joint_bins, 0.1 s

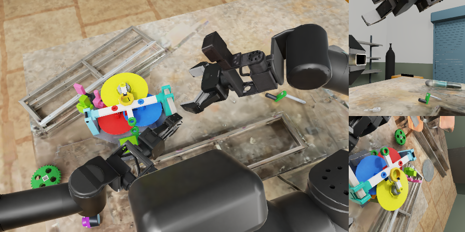R joints -70 -80 51 -137 -99 48 0, 388 -123 327, 45 69 -57, 84 -54 0, 106. L joints 105 132 69 -135 -27 30 16, 354 -89 242, 45 -89 1, -1 -1 -100, 15. Camera 12 44 877, 48 -18 -86, -35 -94 0

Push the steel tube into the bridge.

128 128 128 128 128 128 128 254 128 128 129 130 129 126 128 0
